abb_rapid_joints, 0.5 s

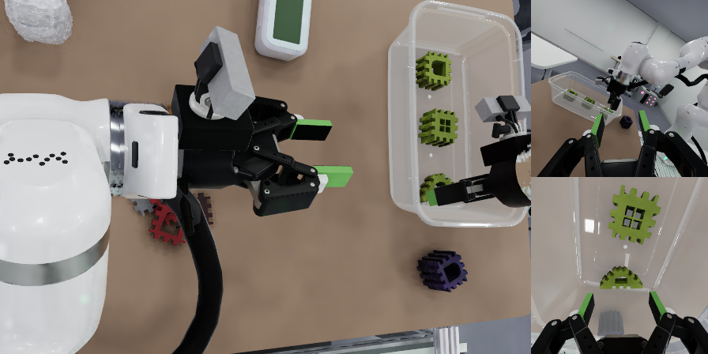R joints 103 -9 -98 -133 -12 129 7, 481 -368 51, -10 -1 -100, 16 -99 0, 88. L joints -1 14 -22 -121 -103 110 104, 514 -45 244, 0 -100 0, -82 0 58, 60. Camera 446 214 721, 8 -36 -93, -2 -93 36
T_ROB_R: MoveAbsJ [103.4,-9.4,-98.2,-133.3,-11.7,129.1,6.7], vmax, fine, tool0;
T_ROB_R: g_MoveTo 87.6;
T_ROB_L: MoveAbsJ [-1.1,13.6,-22.1,-120.7,-103.3,109.9,103.7], vmax, fine, tool0;
T_ROB_L: g_MoveTo 59.6;

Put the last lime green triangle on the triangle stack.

T_ROB_R: MoveAbsJ [84.0,-10.6,-77.6,-127.6,-11.5,120.1,6.5], vmax, fine, tool0;
T_ROB_R: g_MoveTo 87.3;
T_ROB_L: g_MoveTo 59.3;
